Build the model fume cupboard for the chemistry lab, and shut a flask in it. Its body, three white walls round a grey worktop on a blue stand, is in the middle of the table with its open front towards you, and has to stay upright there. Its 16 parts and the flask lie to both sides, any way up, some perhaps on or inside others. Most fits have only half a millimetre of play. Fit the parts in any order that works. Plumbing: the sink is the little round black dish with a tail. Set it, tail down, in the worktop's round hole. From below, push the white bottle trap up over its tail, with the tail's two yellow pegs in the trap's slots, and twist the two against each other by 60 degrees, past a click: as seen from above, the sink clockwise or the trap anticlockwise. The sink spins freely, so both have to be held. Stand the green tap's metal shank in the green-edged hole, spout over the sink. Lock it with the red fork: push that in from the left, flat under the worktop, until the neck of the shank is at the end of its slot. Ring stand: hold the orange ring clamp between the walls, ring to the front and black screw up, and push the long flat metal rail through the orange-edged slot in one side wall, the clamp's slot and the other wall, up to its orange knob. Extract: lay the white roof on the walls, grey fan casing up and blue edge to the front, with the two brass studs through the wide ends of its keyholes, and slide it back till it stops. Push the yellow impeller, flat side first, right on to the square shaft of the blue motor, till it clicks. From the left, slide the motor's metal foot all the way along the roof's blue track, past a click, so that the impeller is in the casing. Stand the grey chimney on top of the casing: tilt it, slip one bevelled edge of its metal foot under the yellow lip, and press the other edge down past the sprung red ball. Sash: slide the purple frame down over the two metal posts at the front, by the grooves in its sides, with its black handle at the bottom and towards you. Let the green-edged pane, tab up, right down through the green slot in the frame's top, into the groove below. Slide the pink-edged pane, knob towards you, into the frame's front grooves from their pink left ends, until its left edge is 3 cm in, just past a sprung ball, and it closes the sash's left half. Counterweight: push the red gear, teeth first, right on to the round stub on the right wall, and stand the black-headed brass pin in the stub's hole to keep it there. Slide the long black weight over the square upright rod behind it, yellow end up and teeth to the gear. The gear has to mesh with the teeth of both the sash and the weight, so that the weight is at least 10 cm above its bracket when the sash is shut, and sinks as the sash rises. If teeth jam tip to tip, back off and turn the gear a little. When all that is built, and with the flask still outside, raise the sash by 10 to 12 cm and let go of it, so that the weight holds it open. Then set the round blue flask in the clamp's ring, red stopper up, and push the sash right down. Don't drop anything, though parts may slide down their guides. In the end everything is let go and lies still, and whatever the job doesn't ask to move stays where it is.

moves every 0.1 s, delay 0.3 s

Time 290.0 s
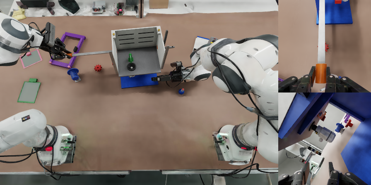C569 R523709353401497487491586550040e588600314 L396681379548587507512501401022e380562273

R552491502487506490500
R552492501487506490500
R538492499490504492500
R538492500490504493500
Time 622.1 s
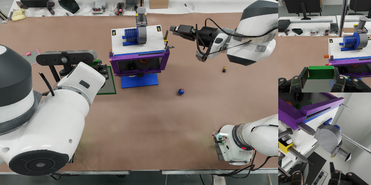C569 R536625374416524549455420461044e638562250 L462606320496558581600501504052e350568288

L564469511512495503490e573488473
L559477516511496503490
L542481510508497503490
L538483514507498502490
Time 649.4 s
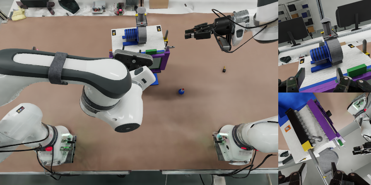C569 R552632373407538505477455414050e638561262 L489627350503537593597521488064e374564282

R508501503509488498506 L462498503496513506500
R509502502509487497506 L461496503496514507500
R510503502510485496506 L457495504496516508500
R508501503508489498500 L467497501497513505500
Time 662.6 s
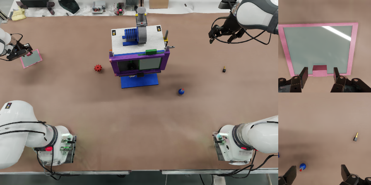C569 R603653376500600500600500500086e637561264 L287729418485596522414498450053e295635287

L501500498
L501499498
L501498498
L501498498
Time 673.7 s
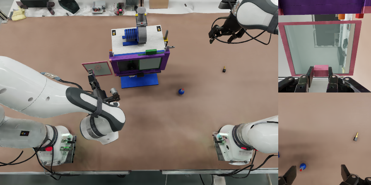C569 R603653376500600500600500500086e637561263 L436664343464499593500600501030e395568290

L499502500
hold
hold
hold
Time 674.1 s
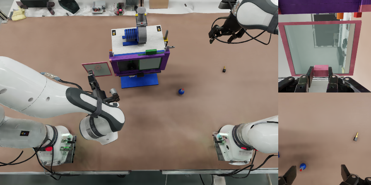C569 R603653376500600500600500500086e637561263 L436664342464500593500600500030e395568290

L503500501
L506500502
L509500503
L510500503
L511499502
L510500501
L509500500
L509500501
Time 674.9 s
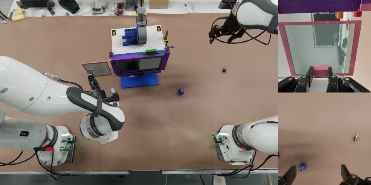C569 R603653376500600500600500500086e637561263 L436665343464499593500600501030e396569290

L509500501
L507500500
L505501500
L502502499
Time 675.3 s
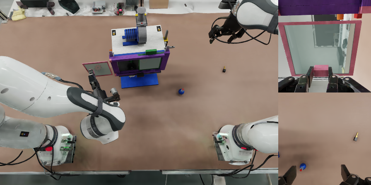C569 R603653376500600500600500500086e637561263 L437664343464499593500600501030e396569290

L500503500
L499504500
L499504500
L500503500
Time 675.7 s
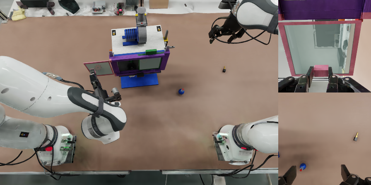C569 R603653376500600500600500500086e637561263 L438664343464499593500600501030e396569291

hold
hold
hold
L500498500
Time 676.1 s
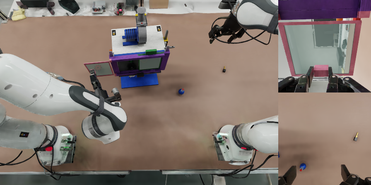C569 R603653376500600500600500500086e637561263 L438665343464500593500600500030e397570292

L500498500
L500498499
L500498499
L500498499
L499498499
L499498500
L499498500
L499498500
L499498500
L499498500
L499498500
L499498500
L499498500
L499498500
L499498500
L499498500
L498498500
hold
L498500500
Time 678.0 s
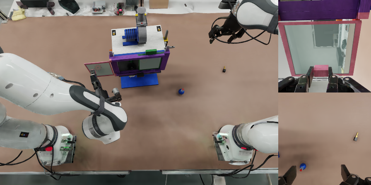C569 R603653376500600500600500500086e637561263 L439665343464500593500600500030e397570293

L497502500
L497503500
L498503500
L498503500
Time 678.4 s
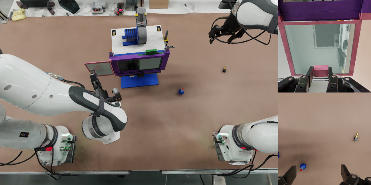C569 R603653376500600500600500500086e637561263 L439664343465499593500600501030e397570292

L500502501
L501502500
L503502500
L504501500
L505501500
L506501500
L508501500
L509501500
L511501501
L513501501
L515502501
L516502501499501499490
L517503501
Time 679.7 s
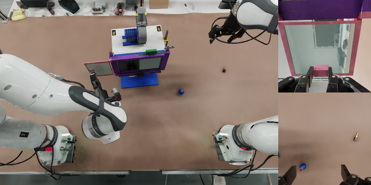C569 R603653376500600500600500500086e637561263 L439664343464499593500600501030e397570292

L519503501
L521503501
L523502501
L523502501
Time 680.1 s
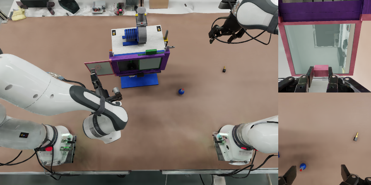C569 R603653376500600500600500500086e637561263 L439664344464499593500600501030e397570292

L523502501
L523502501
L523502501
L523502501
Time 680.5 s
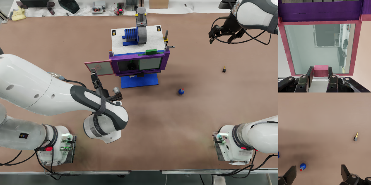C569 R603653376500600500600500500086e637561263 L439664344463499593500600501030e398570292

L523502501
L523502501
L523502501
L523502500
L523502500
L523502500
L523502500
L523502500
L500500500500500500490
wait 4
Le501500500
L499502498
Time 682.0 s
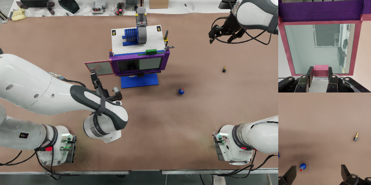C569 R603653376500600500600500500086e637561263 L439664344463499593500600501030e397570292

L497503496499501500490e499500502
L497503496
L497503497
L498503499
L498503500
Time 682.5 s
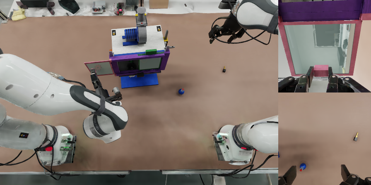C569 R603653376500600500600500500086e637561263 L439664343464499593499600501030e397570292

L499503500
L499503500
L500503500
L500503500
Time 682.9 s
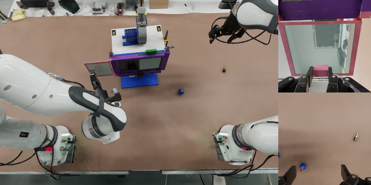C569 R603653376500600500600500500086e637561263 L438664343464499593499600501030e397570292

L500503500
L500503500
L500503500
L500503500
L500503500
L501503500
L502503500
L504502500
L505501500
L507499500
L509498500
L511497499
L512497499
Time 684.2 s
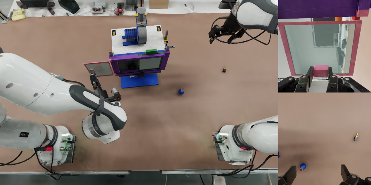C569 R603653376500600500600500500086e637561263 L438666343464500593500600499030e397570293

L513496500
L514496500
L515496501
L517496501
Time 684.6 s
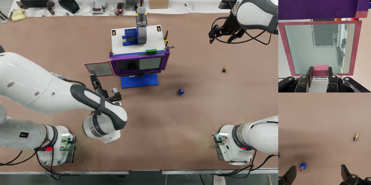C569 R603653376500600500600500500086e637561263 L438666343463501593500600499030e397570294

L517496502
L520496502
L522496503501503499490
L524496503501504499490
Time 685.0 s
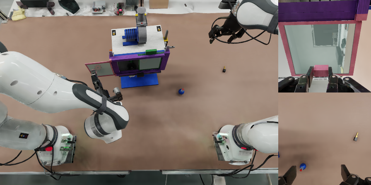C569 R603653376500600500600500500086e637561263 L439666343462500593500600499030e398571295

L524496503501504499490
L524496503501504499490
L523496503501505499490
L523496503500505498490
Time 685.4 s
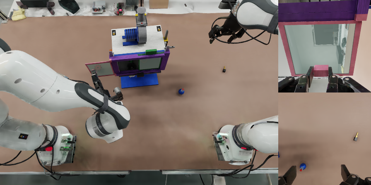C569 R603653376500600500600500500086e637561263 L439666343461500592499600500030e399572296

L523496503500505498490
L523496503500505498490
L523496503500505498490
L523496503500505498490
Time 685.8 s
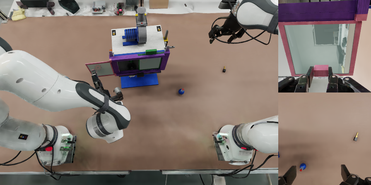C569 R603653376500600500600500500086e637561263 L439666343461499592499600500030e400572297

L523496503500505498490
L523496503500505498490
L523496503500505498490
L523496503500505498490
L523497503500505498490
L500500500500500500490
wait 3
L497500500500501499490
L493499499
L493499499
L490498499500503499490
L488497499501503499490
L488495499502503499490
L490492500503502500490
L493489501503502501490
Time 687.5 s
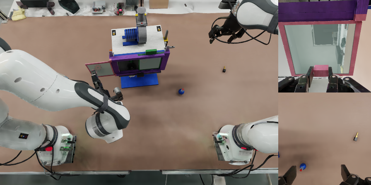C569 R603653376500600500600500500086e637561263 L439667343462502593501600498030e399572297

L496488501503502501490
L498488502503502501490
L497488502504501502490
L496489502504501502490
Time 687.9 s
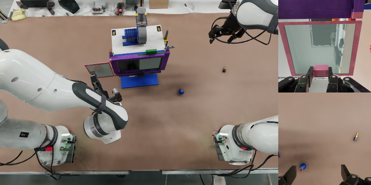C569 R603653376500600500600500500086e637561263 L439668343463503593502600497030e397572297

L496489502503501502490
L496489502503501502490
L497489502503501502490
L497489502503501502490
L496489502504501502490
L496489502503501502490
L496490501503501502490
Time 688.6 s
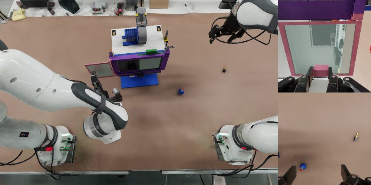C569 R603653376500600500600500500086e637561263 L439667343463503593503600498030e397571296

L497493501
L498495500
L499499499
L499502499
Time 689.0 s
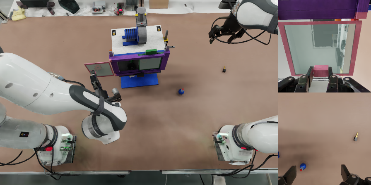C569 R603653376500600500600500500086e637561263 L438665343465500594501600500030e397570293

L499504499
L499504499
L499504499
L500503499
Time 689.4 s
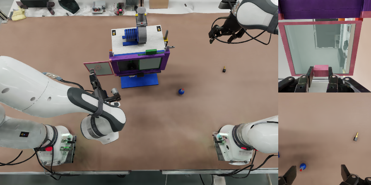C569 R603653376500600500600500500086e637561263 L438664343465498594500600502030e396569290

L501503499
L501503499
L501503500
L501503500
L500505500499499497490
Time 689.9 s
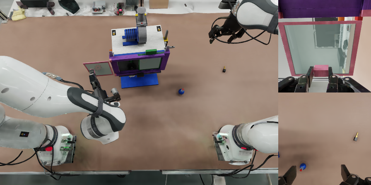C569 R603653376500600500600500500086e637561263 L438664343465499594500600501030e396569290

L499507499499499495490
L499508499500499493490
L498509500500499491490
L499507500500499493490
L499506500500499495490
L499504500500499496490
L500503500500499497490
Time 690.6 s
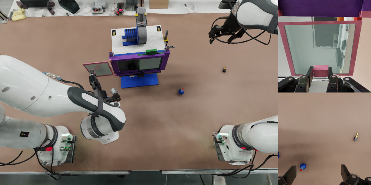C569 R603653376500600500600500500086e637561263 L437666343464501593505600501030e396569291

L500503500
L500503500
L500502500
hold
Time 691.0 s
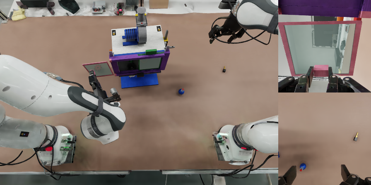C569 R603653376500600500600500500086e637561263 L437666343464501593507600501030e396569291

hold
hold
hold
hold
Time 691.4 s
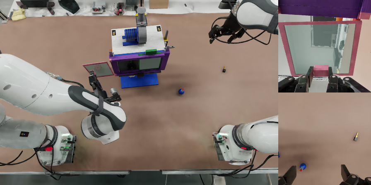C569 R603653376500600500600500500086e637561263 L437667343464503593509600501030e396570292

hold
hold
hold
hold
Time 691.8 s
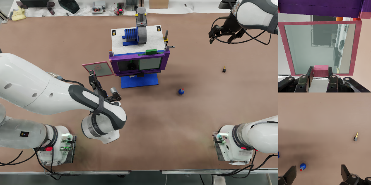C569 R603653376500600500600500500086e637561263 L437667343463502593509600501030e396570293

hold
L501498499
L502498498
L502497498
L502497498
L501497499
L501497499
L500497499
L500497500
L500498500
L500498501
L499498502
L499498501
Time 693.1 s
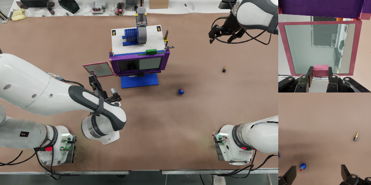C569 R603653376500600500600500500086e637561263 L438666342464502593509600501030e396570292

L499498501
L499498501
L500498502
L500498502
L500498501
L500498501
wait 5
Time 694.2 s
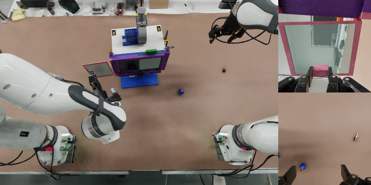C569 R603653376500600500600500500086e637561263 L437666343463502593508600501030e396569292

hold
hold
L500502500
L500502500
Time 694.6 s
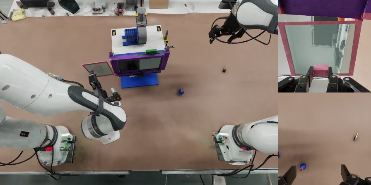C569 R603653376500600500600500500086e637561263 L437665343463501593508600502030e396569292

hold
L501501500
L502501500
L503501501
L504501501
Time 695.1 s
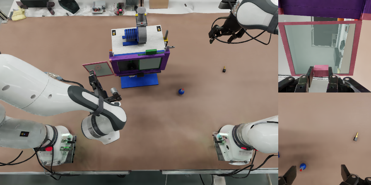C569 R603653376500600500600500500086e637561263 L437666343463502593508600501030e396569292

L505501501
L506501501
L508501500
L509501500500502500490
L509501500
L508501500
L508501500
L508501500
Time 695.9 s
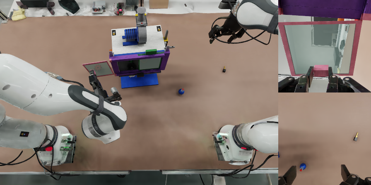C569 R603653376500600500600500500086e637561263 L438666343463502593508600501030e396569292

L508501500
L508501500
L507501501
L506501500
L506501500
L504501499
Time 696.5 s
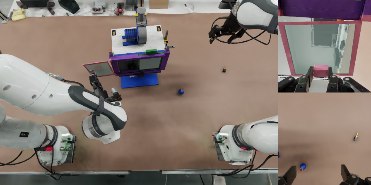C569 R603653376500600500600500500086e637561263 L438666343464502593508600501030e397569292

L501502499
L499503499
L497503499
L497503500
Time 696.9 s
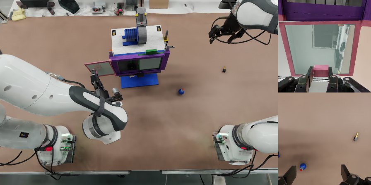C569 R603653376500600500600500500086e637561263 L440665343465501594509600502030e397569292

L497503500
L497503500
L497503500
L497503500
L497503500
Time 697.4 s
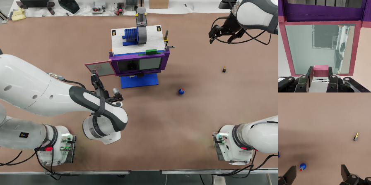C569 R603653376500600500600500500086e637561263 L440665343465501594508600502030e397570292

L497503500
L497503500
L497505500
L497506501
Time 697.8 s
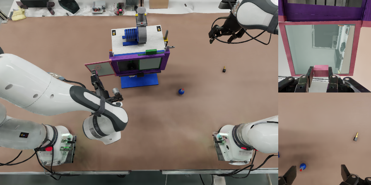C569 R603653376500600500600500500086e637561263 L440665343465501594508600502030e397570293

L497508501499501500490
L498509502
L498509502
L498509502
L498509502
L498509502
L498509501
L499508500
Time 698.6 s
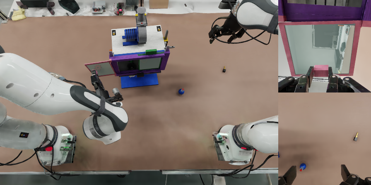C569 R603653376500600500600500500086e637561263 L440665343465501594508600502030e397570293

L499508500
L500507499
L500507499
L500507499
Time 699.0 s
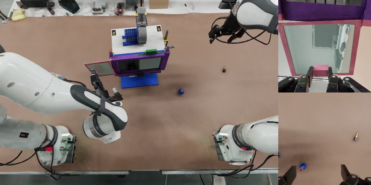C569 R603653376500600500600500500086e637561263 L440666344465500594509600503030e397571294

L500507499
L500507499
L500507499
L500507499
L500507499
L500507499
L500507498
L500507498498500501490
L500507497
L500506497498499502490
L500506496498498502490
L500506496498497502490
L500507496497497502490
L500507496497497502490
L499507496497498501490
L499507497496498501490
